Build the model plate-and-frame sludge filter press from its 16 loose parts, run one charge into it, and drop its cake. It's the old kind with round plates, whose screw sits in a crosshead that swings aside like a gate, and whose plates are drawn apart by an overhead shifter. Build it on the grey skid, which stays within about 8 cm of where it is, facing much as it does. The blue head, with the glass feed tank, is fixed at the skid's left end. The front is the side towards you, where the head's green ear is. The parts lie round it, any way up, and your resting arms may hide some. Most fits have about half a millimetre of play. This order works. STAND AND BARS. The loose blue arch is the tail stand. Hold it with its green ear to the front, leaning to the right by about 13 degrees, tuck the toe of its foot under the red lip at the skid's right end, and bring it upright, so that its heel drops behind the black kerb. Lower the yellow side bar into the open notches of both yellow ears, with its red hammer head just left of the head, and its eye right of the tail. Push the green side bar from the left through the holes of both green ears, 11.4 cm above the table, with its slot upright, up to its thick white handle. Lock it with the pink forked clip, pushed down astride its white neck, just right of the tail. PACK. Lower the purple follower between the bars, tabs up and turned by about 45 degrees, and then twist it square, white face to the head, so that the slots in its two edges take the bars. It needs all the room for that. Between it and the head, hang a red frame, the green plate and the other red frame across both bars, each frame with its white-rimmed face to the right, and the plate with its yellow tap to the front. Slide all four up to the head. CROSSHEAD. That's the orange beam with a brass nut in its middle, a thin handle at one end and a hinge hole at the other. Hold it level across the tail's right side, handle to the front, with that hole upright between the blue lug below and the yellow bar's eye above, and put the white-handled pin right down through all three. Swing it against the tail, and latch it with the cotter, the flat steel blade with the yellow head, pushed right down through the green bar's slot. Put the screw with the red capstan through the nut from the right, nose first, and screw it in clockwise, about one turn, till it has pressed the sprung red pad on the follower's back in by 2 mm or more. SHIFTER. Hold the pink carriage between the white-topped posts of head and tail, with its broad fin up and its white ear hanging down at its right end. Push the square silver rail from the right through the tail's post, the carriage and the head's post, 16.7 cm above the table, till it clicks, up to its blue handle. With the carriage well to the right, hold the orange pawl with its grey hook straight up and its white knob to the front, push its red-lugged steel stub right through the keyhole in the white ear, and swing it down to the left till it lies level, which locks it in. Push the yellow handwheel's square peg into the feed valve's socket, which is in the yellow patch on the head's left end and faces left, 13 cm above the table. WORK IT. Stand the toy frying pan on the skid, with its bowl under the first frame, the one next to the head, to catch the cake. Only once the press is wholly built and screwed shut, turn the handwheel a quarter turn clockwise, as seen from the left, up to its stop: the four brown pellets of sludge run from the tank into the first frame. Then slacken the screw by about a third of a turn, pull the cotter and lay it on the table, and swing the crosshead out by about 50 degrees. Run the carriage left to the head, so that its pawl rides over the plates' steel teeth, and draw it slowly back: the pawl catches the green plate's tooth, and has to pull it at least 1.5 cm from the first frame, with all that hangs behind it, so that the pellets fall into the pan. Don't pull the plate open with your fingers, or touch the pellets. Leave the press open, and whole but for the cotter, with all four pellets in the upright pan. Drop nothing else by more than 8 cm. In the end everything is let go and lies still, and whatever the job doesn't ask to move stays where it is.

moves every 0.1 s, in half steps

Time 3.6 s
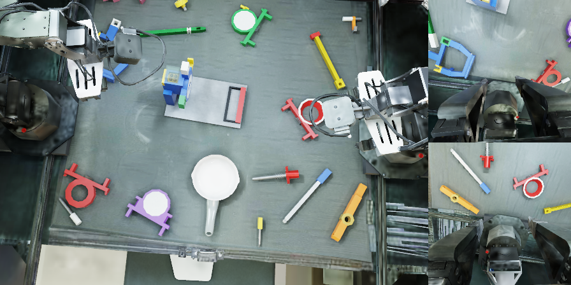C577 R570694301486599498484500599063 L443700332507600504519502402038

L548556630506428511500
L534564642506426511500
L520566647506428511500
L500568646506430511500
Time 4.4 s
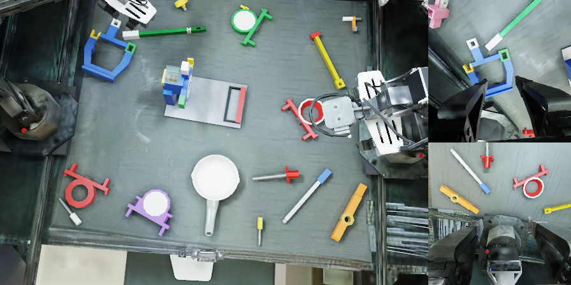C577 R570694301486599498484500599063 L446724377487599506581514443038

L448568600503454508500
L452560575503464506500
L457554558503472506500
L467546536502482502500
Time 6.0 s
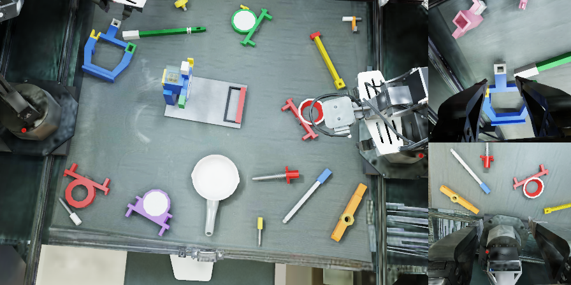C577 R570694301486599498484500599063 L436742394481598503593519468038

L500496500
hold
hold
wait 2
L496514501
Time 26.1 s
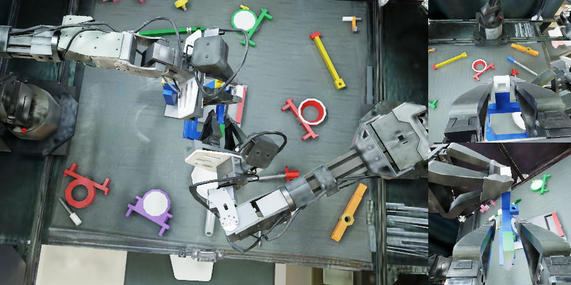C577 R503683307493527596581557490027 L514674313582556490492494401022

hold
R500502500500502500473
R500502500500502500473
R500502500500502500486
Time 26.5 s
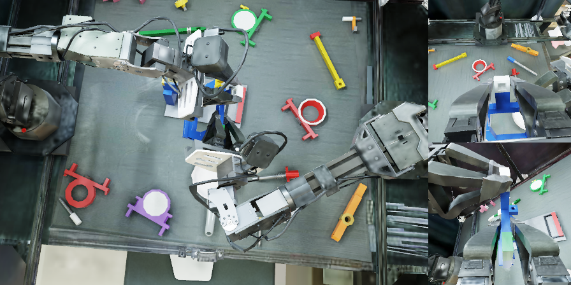C577 R504683307493527596581557489012 L514674313582556490492494401022

R500502498500500500489
R498502500500500500489
R500502500500500500489
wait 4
L500500498500500500514
L500500500500500500511
L500500498500500500509
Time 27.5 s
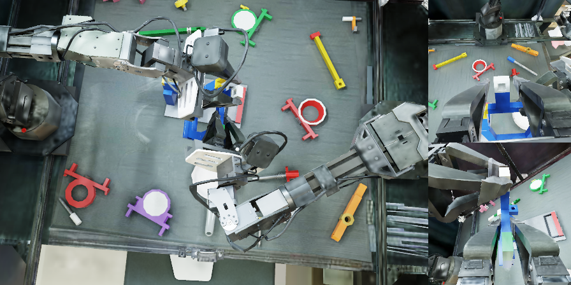C577 R504683307493528596581557489012 L514674313582556490492494401032

hold
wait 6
R502516514501502494490 L482488501
R505536528502502488490 L464476506
R512562551502504477490 L439460508
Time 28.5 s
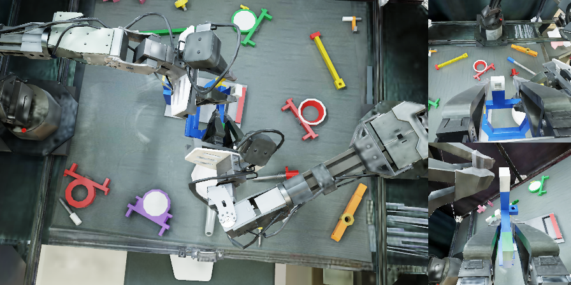C577 R504687309495527596584553490012 L510669313583555490492494401032

R521578567501504471490 L421458511
R538594581500506465490 L396498511503500520500
R553598589500508462490 L380542512506500536500
R558590580498510466490 L374574511506502548500
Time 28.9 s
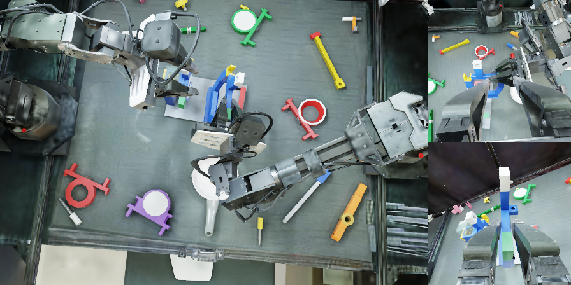C577 R510705323504525597593533487012 L491668315576564491493495400032

R558582567497510472490 L374588511507502554500
R546570545497506482490 L372592509507502556500
R535568529498504486490 L370590511507502556500
R521558515499502492490 L368584512507502556500
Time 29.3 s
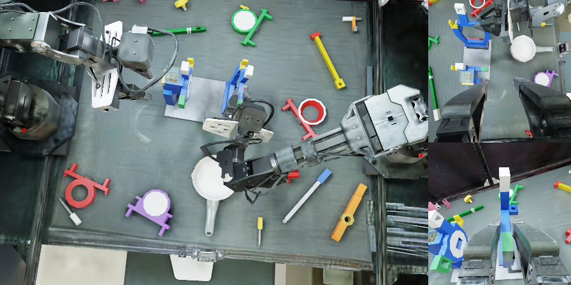C577 R517718331510526596596523484012 L469680317553584493493496400032

R513552506 L364580512507502556500
R509532503 L374568511508502551500
R506516501 L386560511508502547500
R506506501 L404548508507500539500
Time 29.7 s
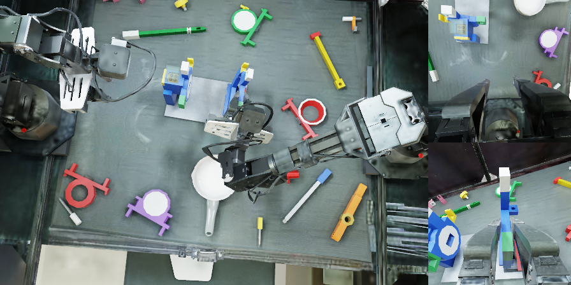C577 R517723332510526596596522484012 L447689320529596497494498400032

R504504501 L418542507504500536500
R504504499 L438534504503502528500
R506504501 L450528502504502524500
R504504499 L470522501503500518500
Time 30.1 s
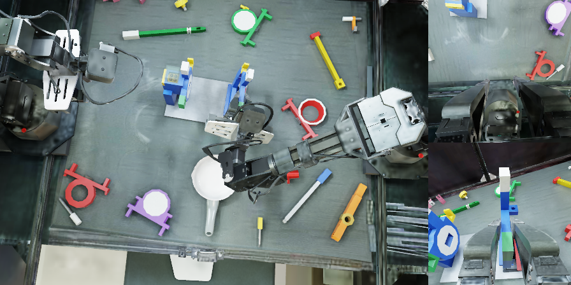C577 R518723332511526596596522484012 L437693321517599498494499400032

R502500502 L486516498502502512500
L496516499500502510500
L498514498501502508500
L498514498501500508500
L498514498501500508500
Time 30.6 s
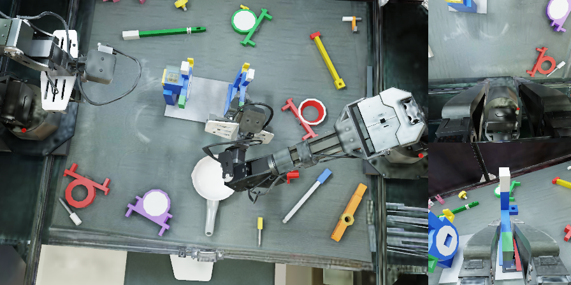C577 R518723332511526596596521483012 L435693321515599499494500400032

L500514498501502508500
L502508498
L502504498
hold
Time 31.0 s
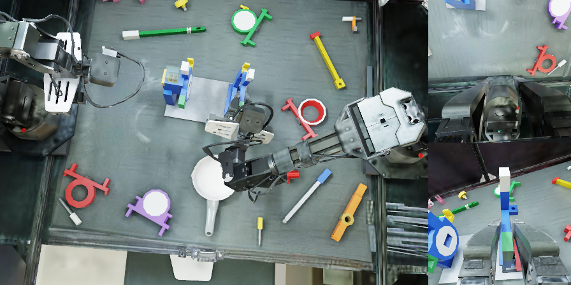C577 R518723332511526596596521483012 L435695321512599499494500400032

hold
hold
R499506496500502502490
R499510492
R497510492
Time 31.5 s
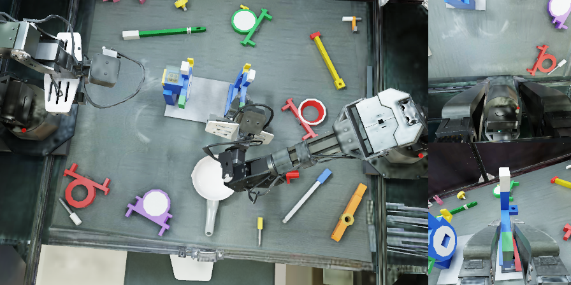C577 R518724332512525596596521482012 L435695321512599499494500400032

R495510493
R495510493
R493508493
R495506495
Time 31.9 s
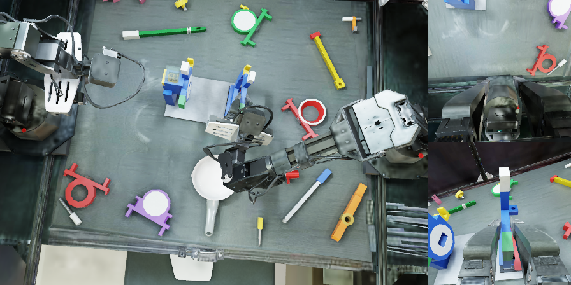C577 R519726332513525596596521482012 L435695321512599499494500400032

R495504495
R495504495
R497506494
R497506492
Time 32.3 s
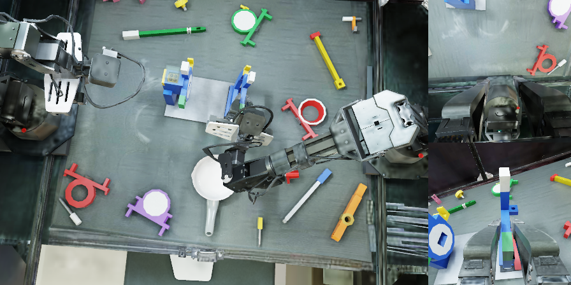C577 R519726332513525596596522481012 L435695321512599499494500400032

R497506494
R499508494
R499508494
R501510496
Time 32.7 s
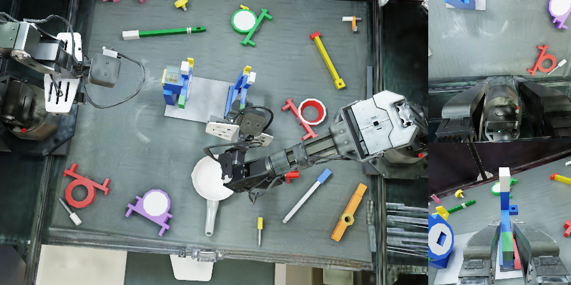C577 R519727332513525596596522481012 L435695321512599499494500400032

R501510494
R500500500500500500490
R500500500
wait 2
R506506499
R508508497498498500490
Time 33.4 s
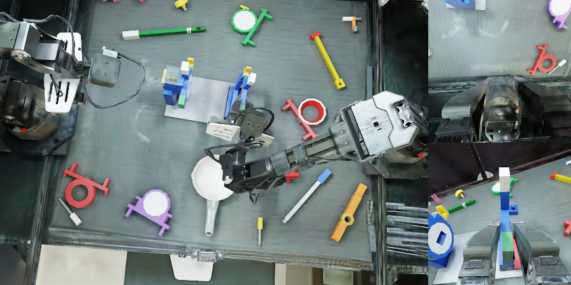C577 R519727331512525596596523482012 L435695321512599499494500400032

R512508498
R514504500497500496490
R508500501497500492490
R500498500496500488490
